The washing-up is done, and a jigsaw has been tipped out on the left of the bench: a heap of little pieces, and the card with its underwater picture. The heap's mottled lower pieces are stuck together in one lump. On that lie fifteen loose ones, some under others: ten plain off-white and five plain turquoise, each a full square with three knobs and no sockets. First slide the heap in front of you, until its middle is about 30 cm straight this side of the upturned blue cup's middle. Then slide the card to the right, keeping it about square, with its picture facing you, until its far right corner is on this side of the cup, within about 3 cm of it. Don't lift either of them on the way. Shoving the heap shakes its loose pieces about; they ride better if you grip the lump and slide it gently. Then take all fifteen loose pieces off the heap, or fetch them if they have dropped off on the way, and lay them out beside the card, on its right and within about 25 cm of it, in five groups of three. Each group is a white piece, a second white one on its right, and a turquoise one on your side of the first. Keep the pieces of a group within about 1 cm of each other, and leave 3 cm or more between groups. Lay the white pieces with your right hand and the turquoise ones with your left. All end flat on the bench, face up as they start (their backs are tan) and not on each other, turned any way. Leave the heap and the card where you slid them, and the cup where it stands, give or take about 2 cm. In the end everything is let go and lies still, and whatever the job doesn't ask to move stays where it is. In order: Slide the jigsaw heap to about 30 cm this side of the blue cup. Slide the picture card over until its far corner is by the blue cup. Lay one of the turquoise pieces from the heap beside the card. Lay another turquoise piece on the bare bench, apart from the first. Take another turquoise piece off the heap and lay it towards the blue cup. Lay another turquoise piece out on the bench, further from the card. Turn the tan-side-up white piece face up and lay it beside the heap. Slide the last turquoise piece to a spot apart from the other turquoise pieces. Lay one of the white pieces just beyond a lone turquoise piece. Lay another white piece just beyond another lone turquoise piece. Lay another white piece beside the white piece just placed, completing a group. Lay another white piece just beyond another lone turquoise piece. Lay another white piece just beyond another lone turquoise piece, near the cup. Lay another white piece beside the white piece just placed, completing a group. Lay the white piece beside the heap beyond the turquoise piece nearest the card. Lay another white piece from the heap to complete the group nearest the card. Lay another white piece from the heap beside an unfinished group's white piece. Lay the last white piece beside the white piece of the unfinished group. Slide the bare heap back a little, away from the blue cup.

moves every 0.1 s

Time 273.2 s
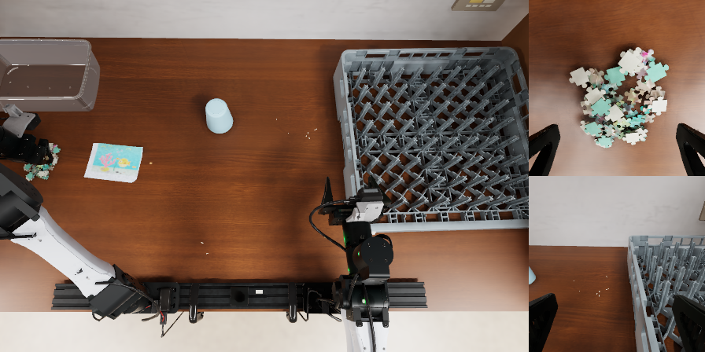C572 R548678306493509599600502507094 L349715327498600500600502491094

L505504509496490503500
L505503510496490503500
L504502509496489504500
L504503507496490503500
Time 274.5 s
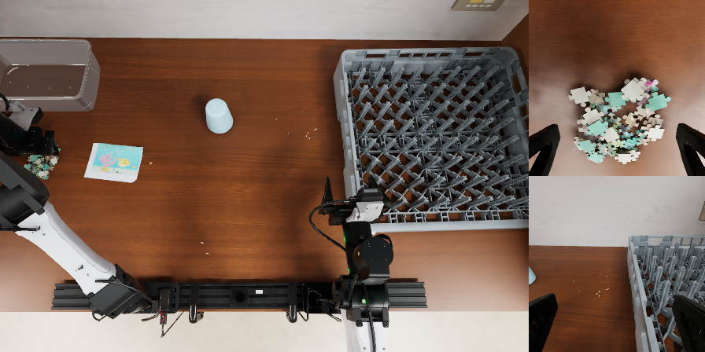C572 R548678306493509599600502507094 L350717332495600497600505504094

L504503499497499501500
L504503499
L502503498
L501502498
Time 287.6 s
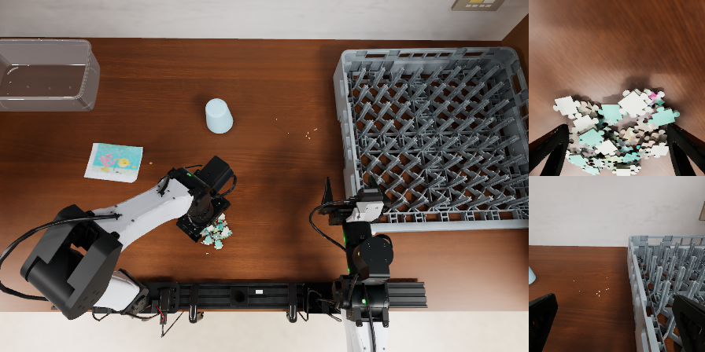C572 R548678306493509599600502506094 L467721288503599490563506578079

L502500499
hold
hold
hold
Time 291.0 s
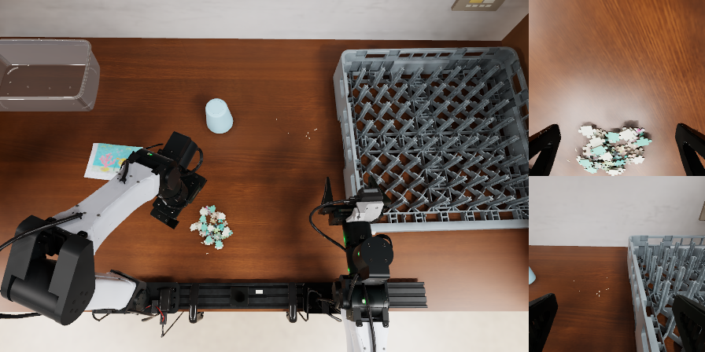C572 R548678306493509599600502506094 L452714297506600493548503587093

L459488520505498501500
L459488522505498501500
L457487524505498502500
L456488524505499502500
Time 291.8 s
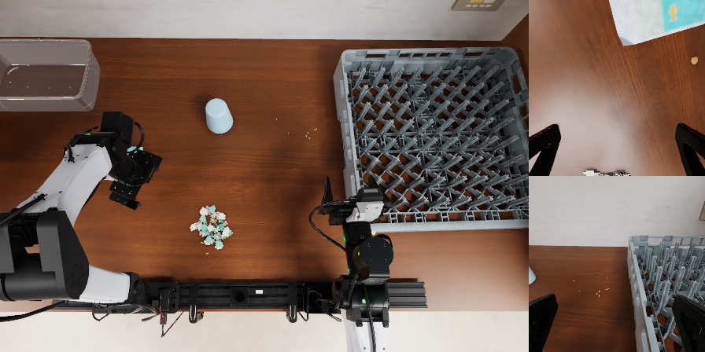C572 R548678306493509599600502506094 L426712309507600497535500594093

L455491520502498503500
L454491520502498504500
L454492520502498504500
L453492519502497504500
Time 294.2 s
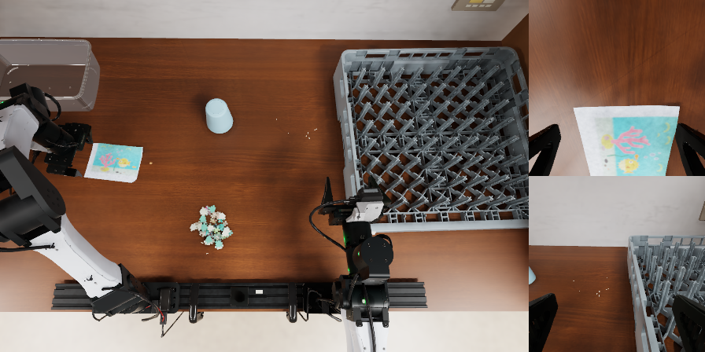C572 R548678306493509599600502506094 L382716329505600499513501599093

L487494504502499504500
L487494504502499504500
L488494503502499504500
L490495503502499503500
L494496501
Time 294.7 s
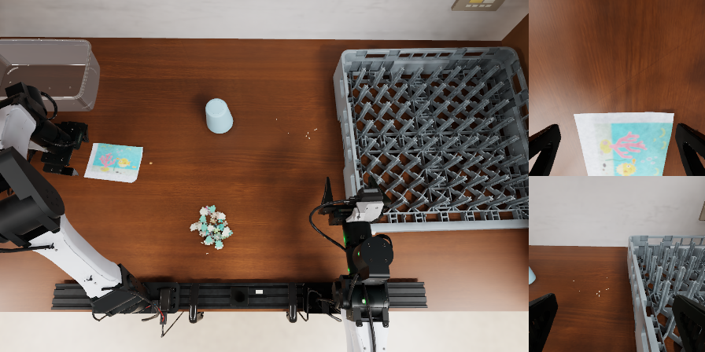C572 R548678306493509599600502506094 L380715330503600500512500599093

L496497501
L498498501
L499498501
hold
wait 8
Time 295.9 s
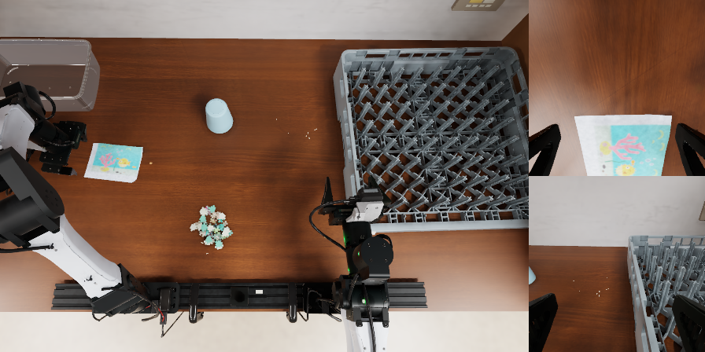C572 R548678306493509599600502506094 L379715330502600500512499599093

L499504501500500500471
L497510501500499500471
L498510500500499500486
L499514497
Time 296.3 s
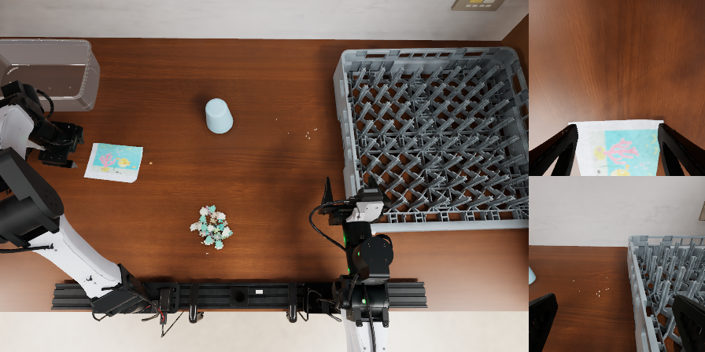C572 R548678306493509599600502506094 L377715332500600504511496599065

L502518494497499498500
L503521492496499497500
L505522490495499497500
L507523489494499496500
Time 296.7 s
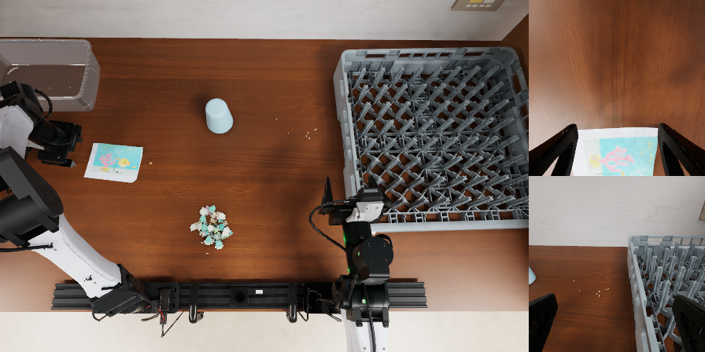C572 R548678306493509599600502506094 L376716333499600506511494599065

L508524489494499496500
L508524489494499496500
L508523488495499497500
L509521488495499497500
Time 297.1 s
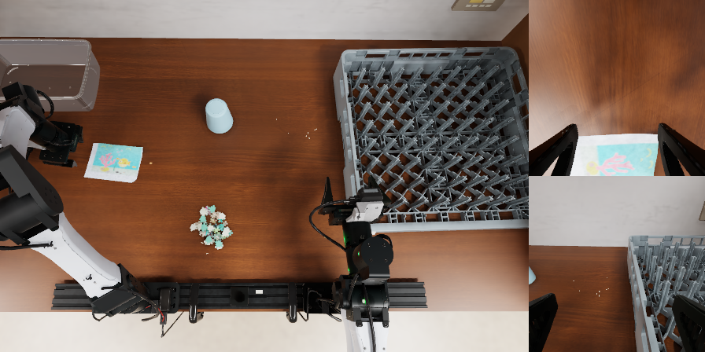C572 R548678306493509599600502506094 L376718334499600506511494599065

L509520487494499496500
L508518488494499496500
L508518488494499496500
L508517488494499497500
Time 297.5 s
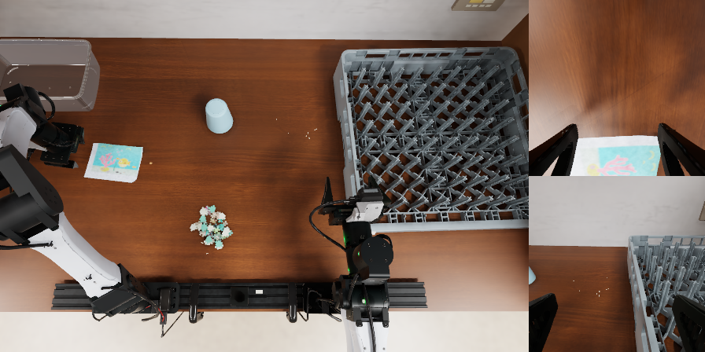C572 R548678306493509599600502506094 L376719333499600505511495599065

L508516489495499497500
L508516489495499497500
L507514490495499497500
L505510493497499498500
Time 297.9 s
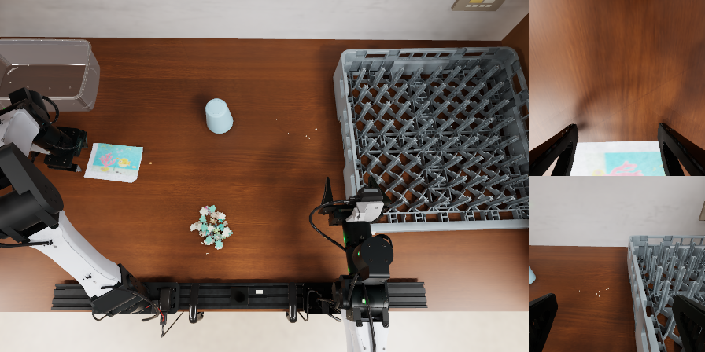C572 R548678306493509599600502506094 L377722331501600502511498599065

L503504496
L502501498
L502501498
L502501498498500500500
L502500498
L504500498
L506499499
L512499498498498500500
L518498496498497500500
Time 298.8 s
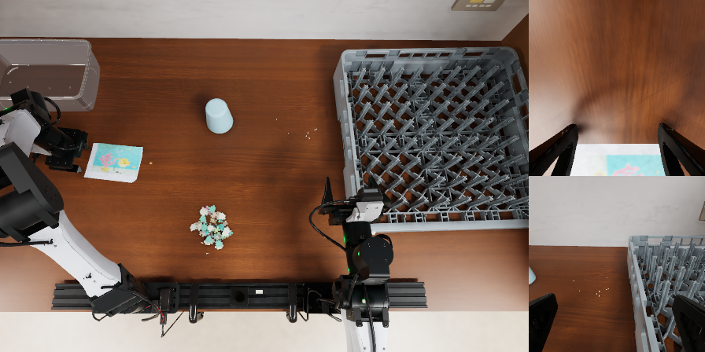C572 R548678306493509599600502506094 L378722331501600500509499600065

L528498493499494499500
L537498492500491498500
L544500491500487498500
L549498492500484498500
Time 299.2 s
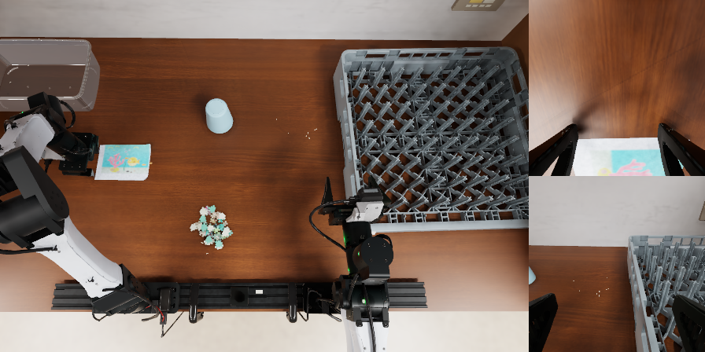C572 R548678306493509599600502506094 L387722328500600500500500600065

L539497493500486498500
L540498496500487498500
L542500499501487498500
L536499500501491497500
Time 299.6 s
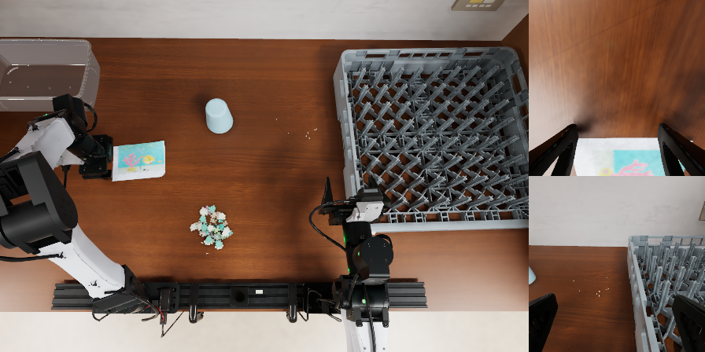C572 R548678306493509599600502506094 L397722326499600499489500599065

L539496502500494497500
L552495507501495497500
L561497509501495497500
L555499509501496497500
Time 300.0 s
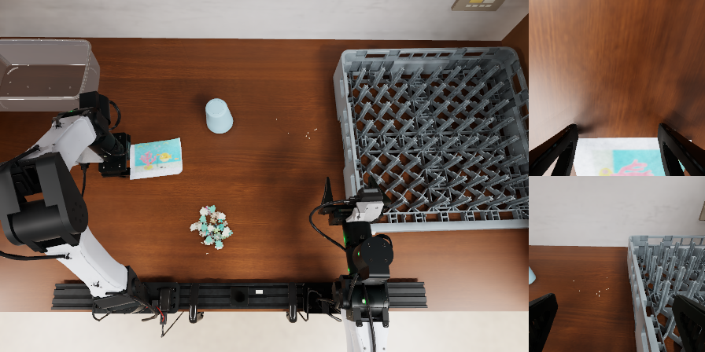C572 R548678306493509599600502506094 L409722328499600499487501599065

L549501508501497497500
L548500509501500497500
L535501506501500496500
L531502507500501496500
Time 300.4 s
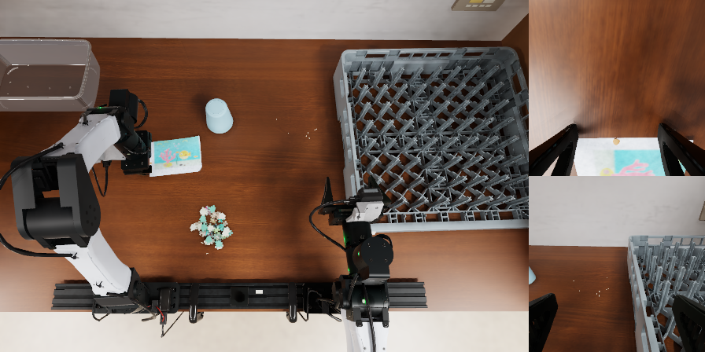C572 R548678306493509599600502506094 L421722329499600499488501599065

L529503508500502497500
L529503509500504497500
L529502508500504496500
L526501507500503496500
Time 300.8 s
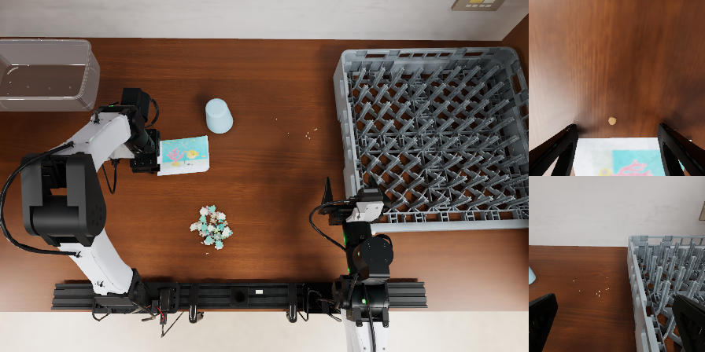C572 R548678306493509599600502506094 L427722331498600500490500599065

L525502507500503496500
L523502506500503496500
L520501506500502496500
L520501506500502496500
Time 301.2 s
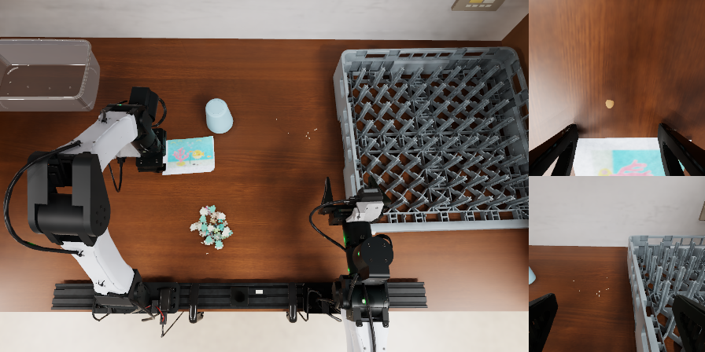C572 R548678306493509599600502506094 L430722331498600500492500600065

L521501506500502496500
L520501505500502496500
L518500505500501496500
L517500505500501496500
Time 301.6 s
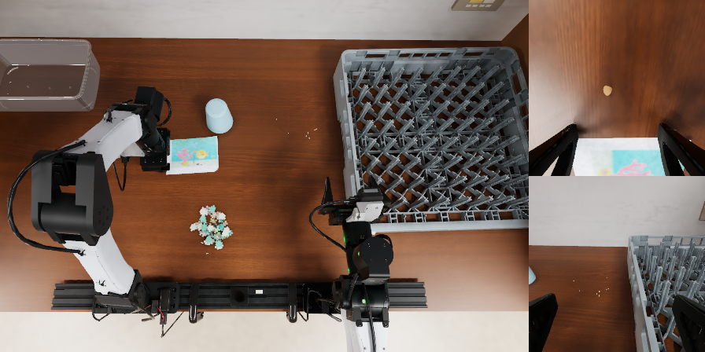C572 R548678306493509599600502506094 L433722332498600500493500600065

L516500505500501496500
L514501505500501496500
L512500505500501496500
L512499504500501496500
L500500500500500500500
hold
hold
L503500499
L503500499
L502500499
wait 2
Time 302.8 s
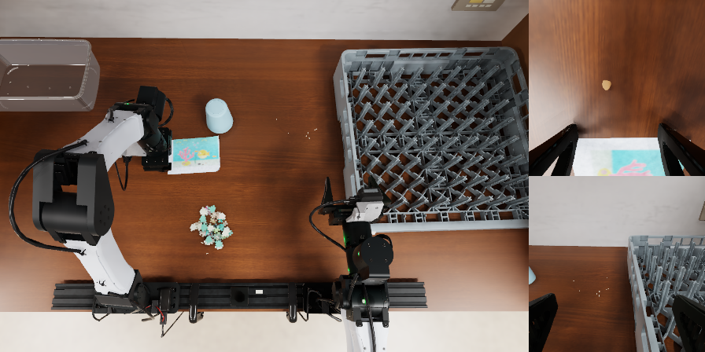C572 R548678306493509599600502506094 L434722332498600500492500600065

L501493506503500499470
L502485513506500499470
L502479512505500499485
L502472512505500499500
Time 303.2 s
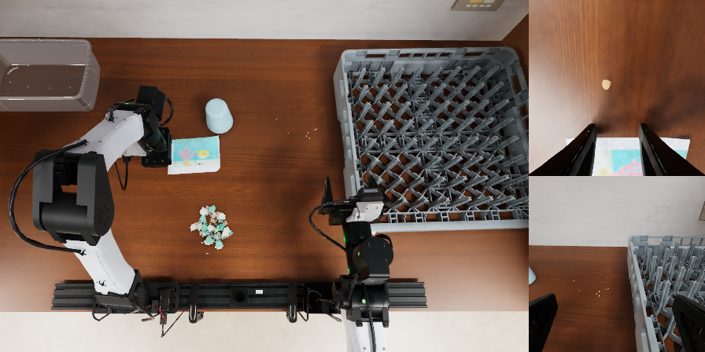C572 R548678306493509599600502506094 L434722332498600499492501600036

L505469511505502499500
L508469509506504499500
L518471499506508498500
L528472491507510498500
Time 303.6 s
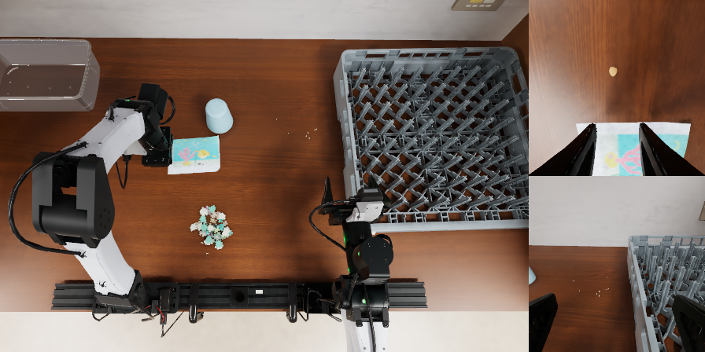C572 R548678306493509599600502506094 L435719331498600498494502600036

L524476490505509498500
L525482483503509498500
L526486478502509499500
L527486476502509499500
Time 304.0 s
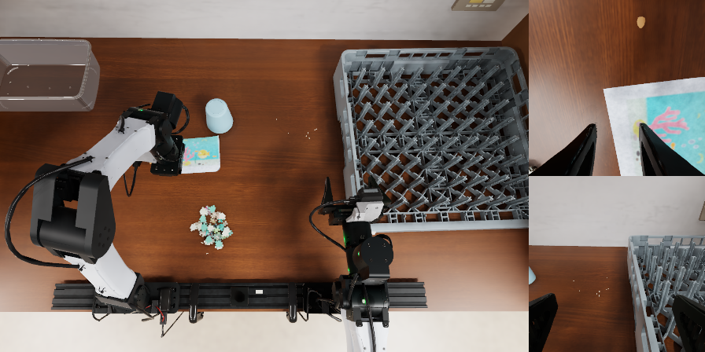C572 R548678306493509599600502506094 L445716323499600498506502600036

L530485477503509498500
L530485475502508498500
L529486476502506498500
L530486476502506498500
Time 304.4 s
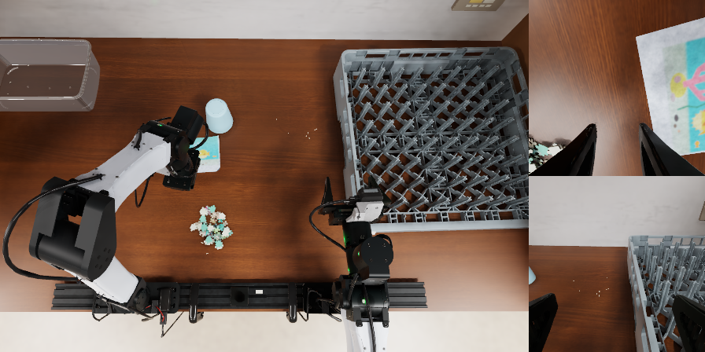C572 R548678306493509599600502506094 L454715314499600498517503598036

L530487474501506498500
L528488475501506498500
L528488475501505498500
L526489476501505498500
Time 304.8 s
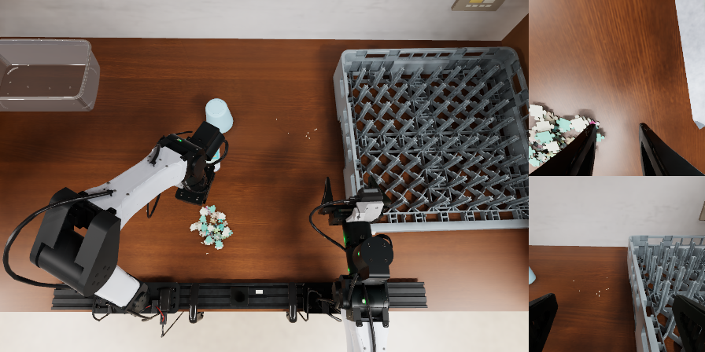C572 R548678306493509599600502506094 L463714305498600496526504596036

L524489478501504497500
L519489483502503497500
L515493487502502498500
L512495490501502498500
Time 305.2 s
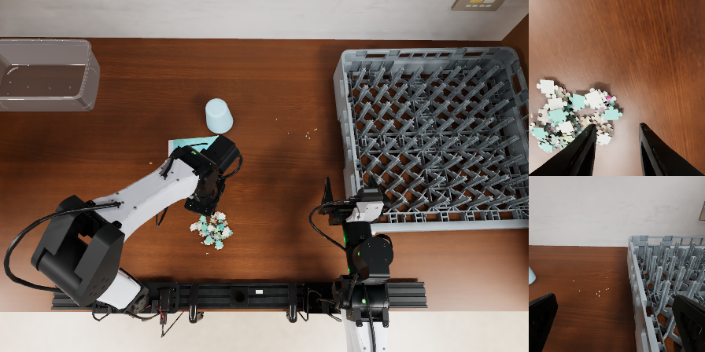C572 R548678306493509599600502506094 L468714299498600495531505595036

L511497492501502498500
L508496495502501497500
L506499497502500497500
L504500499502499497500
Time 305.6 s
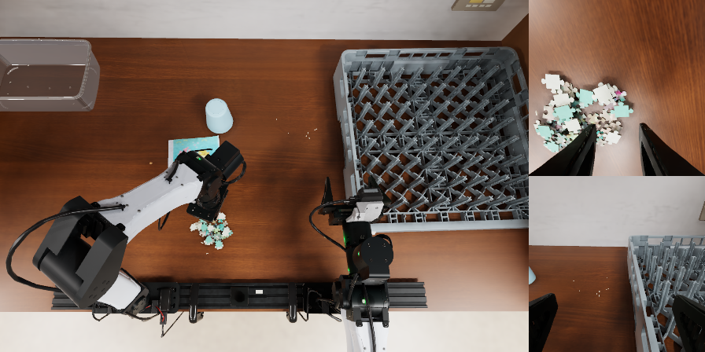C572 R548678306493509599600502506094 L469716296497600494533506594036

L505501501502500497500
L504500501
L504501501
L504503500
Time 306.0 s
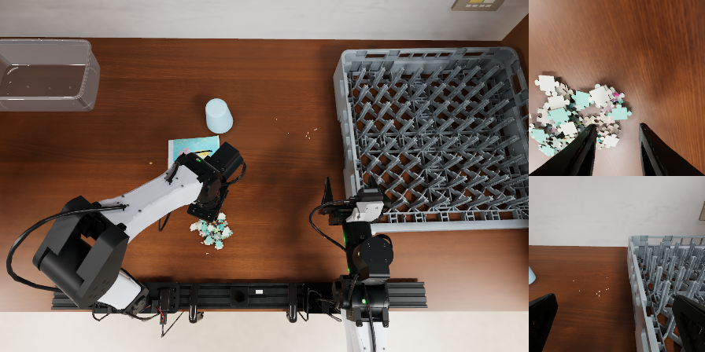C572 R548678306493509599600502506094 L469717296498600495533505594036

L504502500
L503501500
L503499500
L503499500
L503499500
L503499500
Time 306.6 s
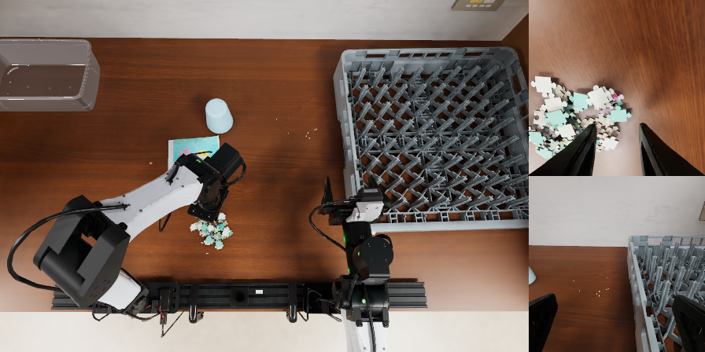C572 R548678306493509599600502506094 L469718296498600496533505594036

L503498500
L502498500
L502498500
L501498501
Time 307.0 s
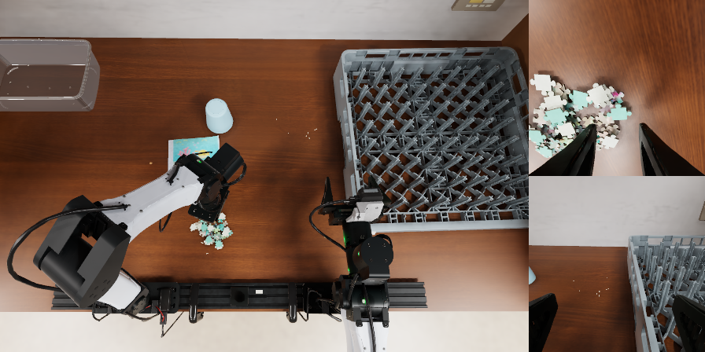C572 R548678306493509599600502506094 L470718296499600495533505594036

hold
L501498501
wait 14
L499501502501500503500
L499502502502500506500
L499504503501500506500
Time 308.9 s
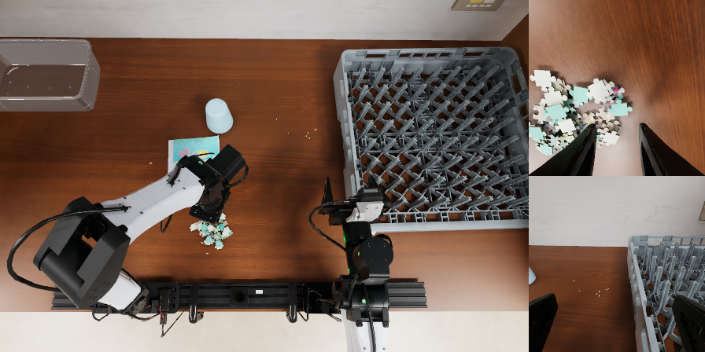C572 R548678306493509599600502506094 L471717296498600496534504594035

L498507505502499505500
L497507506501499504500
L496507504500500504500
L496507503500500504500
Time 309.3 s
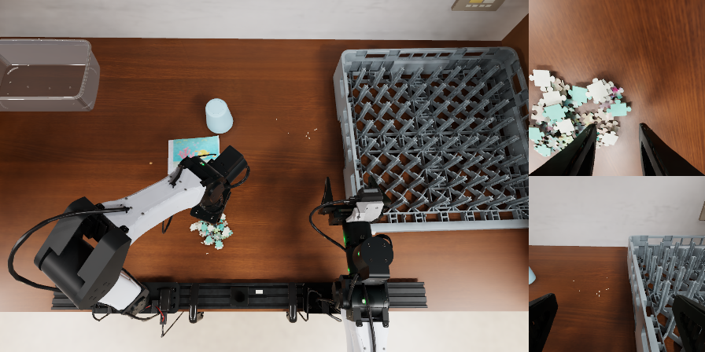C572 R548678306493509599600502506094 L471717296497600497533503594035

L497506503500500504500
L497506503499500504500
L497506503499500504500
L498504503
